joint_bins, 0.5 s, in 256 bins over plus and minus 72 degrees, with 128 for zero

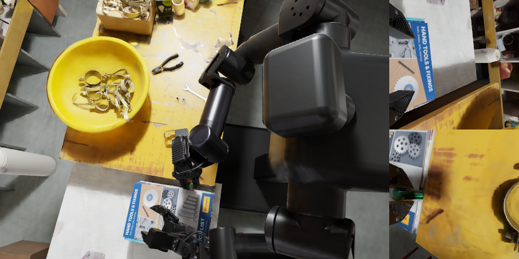R joints -35 -4 77 -99 -157 -64 -64, 243 172 33, -18 40 -90, -96 -27 7, 18. L joints 26 10 17 -137 -3 57 -30, 372 313 85, 70 -15 -69, -20 -98 0, 78. Camera 230 165 1047, 3 -20 -98, -99 -15 0

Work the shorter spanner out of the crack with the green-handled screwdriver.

130 126 129 124 129 127 129 0 148 127 128 111 138 134 142 162
